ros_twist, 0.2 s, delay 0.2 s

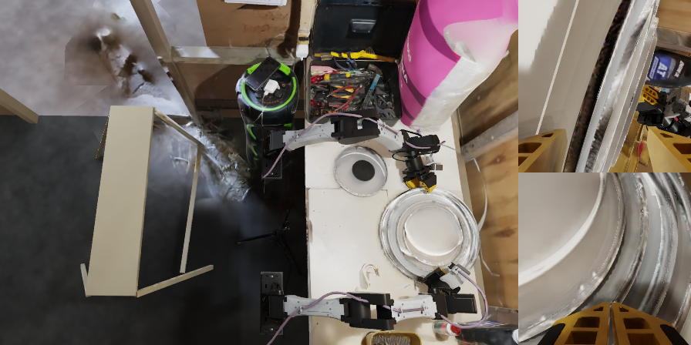R 604 -169 41, 46 56 -69, 77 -64 0, 0. L 570 130 43, 37 -86 -36, 31 -25 92, 53. Camera -45 -164 1326, 0 27 -96, 100 1 0

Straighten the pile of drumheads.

right_twist: {linear: {x: 0.001, y: 0.000, z: -0.007}, angular: {x: -0.02, y: -0.01, z: 0.00}}
right_gripper: {position: 0.000}
left_twist: {linear: {x: 0.014, y: -0.024, z: -0.016}, angular: {x: 0.70, y: 0.28, z: -0.01}}
left_gripper: {position: 0.082}
